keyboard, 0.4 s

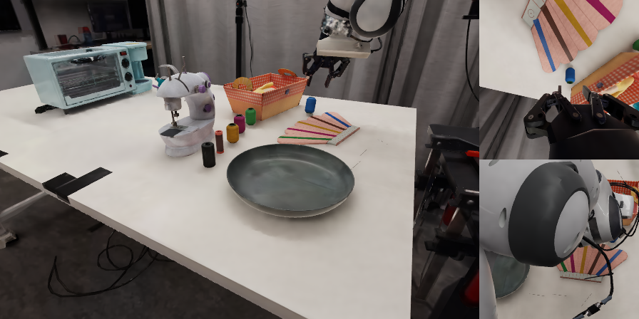R 248 212 875, -9 93 36, -99 -10 2, 56. Camera 320, -1 49 87, 100 3 0

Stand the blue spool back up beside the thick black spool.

> f1 e1 j1
